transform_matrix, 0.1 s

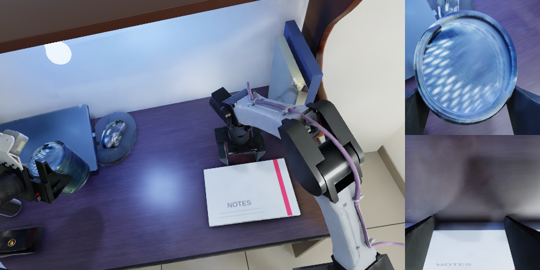R 358 -72 14, 7 -1 -100, -4 -100 1, 87. L 305 397 228, 76 -36 -54, -42 -91 1, 84. Camera 2 -3 738, 55 5 -84, -13 -98 -14
right matrix: 0.997 -0.036 0.070 0.358 -0.035 -0.999 -0.012 -0.072 0.071 0.009 -0.997 0.014; gripper: 0.087
left matrix: 0.496 -0.418 0.761 0.305 -0.216 -0.908 -0.358 0.397 0.841 0.013 -0.541 0.228; gripper: 0.084

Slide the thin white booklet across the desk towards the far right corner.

right matrix: 0.997 -0.008 0.081 0.366 -0.008 -1.000 -0.004 -0.062 0.081 0.003 -0.997 0.054
left matrix: 0.495 -0.419 0.761 0.305 -0.216 -0.908 -0.359 0.397 0.842 0.014 -0.540 0.228; gripper: 0.068
